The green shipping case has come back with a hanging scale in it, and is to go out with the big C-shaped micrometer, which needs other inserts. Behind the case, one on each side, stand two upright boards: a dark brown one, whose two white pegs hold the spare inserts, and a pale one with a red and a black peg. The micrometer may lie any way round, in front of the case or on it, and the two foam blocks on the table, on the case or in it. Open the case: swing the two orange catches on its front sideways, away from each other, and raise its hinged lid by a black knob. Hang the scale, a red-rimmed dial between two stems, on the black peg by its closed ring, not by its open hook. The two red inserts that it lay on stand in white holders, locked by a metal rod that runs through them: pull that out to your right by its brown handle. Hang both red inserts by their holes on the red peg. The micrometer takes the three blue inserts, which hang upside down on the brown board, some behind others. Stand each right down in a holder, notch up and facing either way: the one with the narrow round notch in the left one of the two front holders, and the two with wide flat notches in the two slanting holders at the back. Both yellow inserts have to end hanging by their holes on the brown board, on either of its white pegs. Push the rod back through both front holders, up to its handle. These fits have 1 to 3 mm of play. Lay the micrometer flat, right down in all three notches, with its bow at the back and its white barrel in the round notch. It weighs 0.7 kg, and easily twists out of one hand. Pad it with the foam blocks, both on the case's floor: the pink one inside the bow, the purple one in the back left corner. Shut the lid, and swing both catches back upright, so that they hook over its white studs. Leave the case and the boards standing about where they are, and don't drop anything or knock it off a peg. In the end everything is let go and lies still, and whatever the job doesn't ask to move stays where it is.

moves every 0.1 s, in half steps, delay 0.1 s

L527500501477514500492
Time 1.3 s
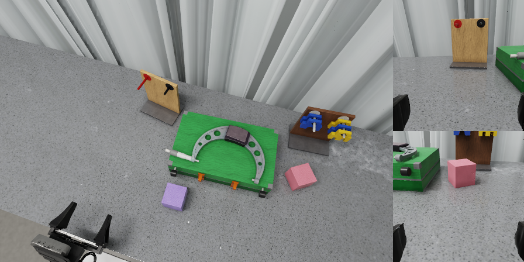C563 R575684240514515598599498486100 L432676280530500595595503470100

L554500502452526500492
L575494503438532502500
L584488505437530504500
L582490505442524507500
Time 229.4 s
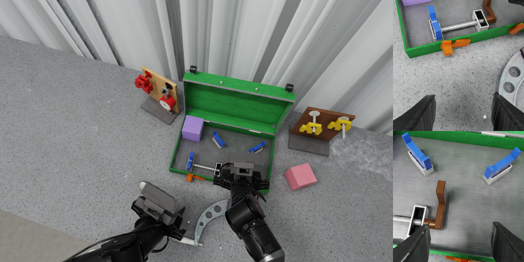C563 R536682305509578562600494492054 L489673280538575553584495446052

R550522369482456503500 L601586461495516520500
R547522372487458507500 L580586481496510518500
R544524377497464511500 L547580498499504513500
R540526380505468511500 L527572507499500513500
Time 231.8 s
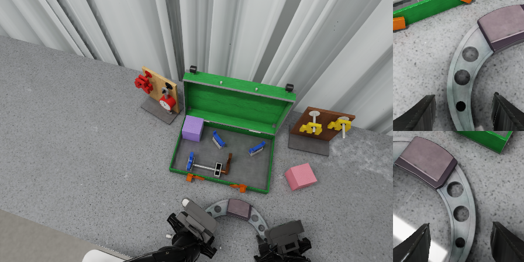C563 R553691266483581557596499529054 L506690273536581547578501438052

R500514506 L502514506
R499528513 L503526510
R498538517500498500500 L507536513
R498538517 L510538514
R496534518 L510534514
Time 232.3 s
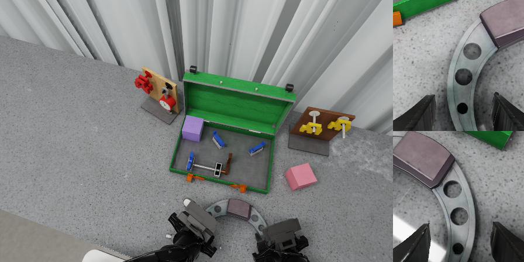C563 R553696267484581556596499529054 L507694274535581547578502438052

R498530517502498499500 L509530512
R499522513 L507522511499498496500
R501516510 L505516509
R499506504 L502508506
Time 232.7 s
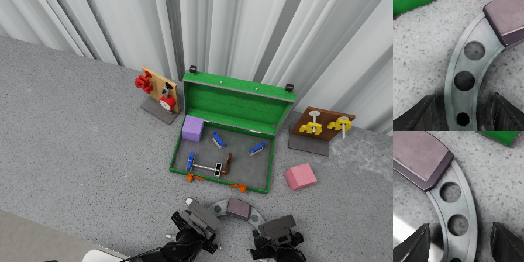C563 R552701270483581556595499530054 L508700275536581547578501438052

L501502504
hold
L499496502
L499496502
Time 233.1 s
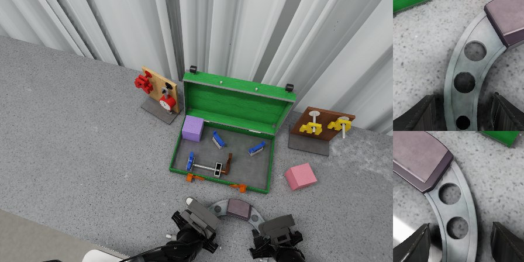C563 R552702270483581556595498530054 L508701276536581547578501438052

L499496502
hold
hold
hold
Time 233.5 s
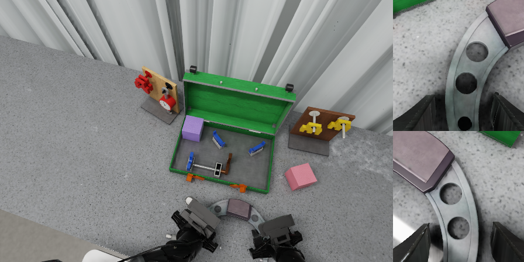C563 R552702270483581556595499531054 L508701276536581547579501438052

hold
R500498500500500500461 L500498500500500500460
R500498500500500500461 L500498500500500500460
R500498500500500500475 L500498500500500500475
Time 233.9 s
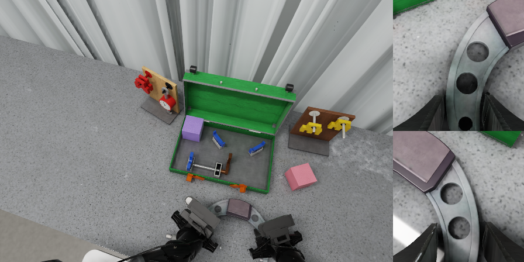C563 R552702270483581556595499531038 L508701276536581547579501438034

R502498501500500500480 L498498501500498500482
R502498501500500500480 L498498501500498500482
R502498501500500500480 L498498501500498500482
hold
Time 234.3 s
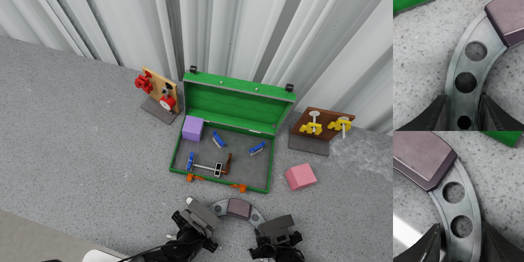C563 R552702270483581556595499531036 L508701276537580547578500438031

hold
hold
hold
hold
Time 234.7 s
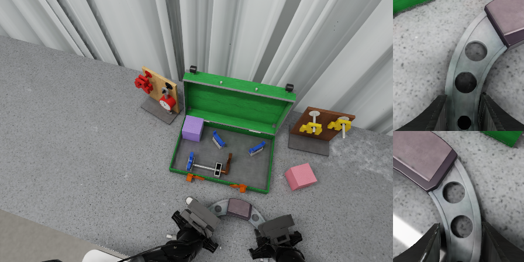C563 R552702270483581556595499531036 L508701276537580547578500438031

hold
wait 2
R501484502502500499490 L500484500504500499490
R501470502506500498490 L498470501506500498490
R501448502510500499490 L499450502510500499490
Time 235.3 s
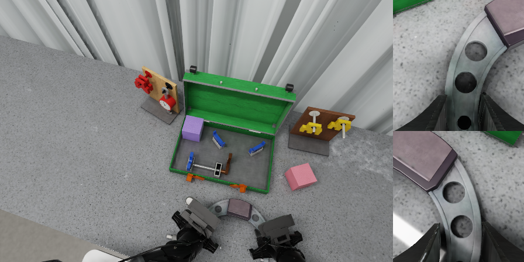C563 R552702270482581555595499532036 L509700276537580547579500438031

R499426504516502498490 L498428507516500498490
R498410509520500497490 L494412510518500497490
R496404509522502496490 L495406512520500497490
R497408511522500496490 L495410512520500497490
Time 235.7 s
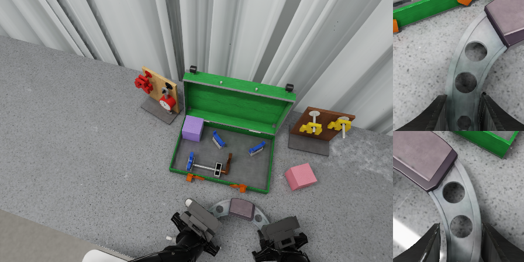C563 R552693269484579559595496531036 L509692275538578550579501438031

R497412511520500497490 L495414512520500497490
R497426511518500497490 L495428512518500497490
R497438511516500498490 L495440514516500498490
R497456513514500498490 L495456514512500499490
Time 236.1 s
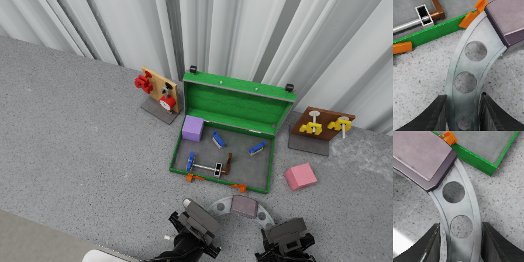C563 R552682269485576563595493531036 L509682274539574554579503438031

R497468513512500499490 L495468514510500499490
R498474515512502499490 L496474516510500499490
R497476513512500499490 L498476515510500499490
R498476515510500499490 L498476515510500499490
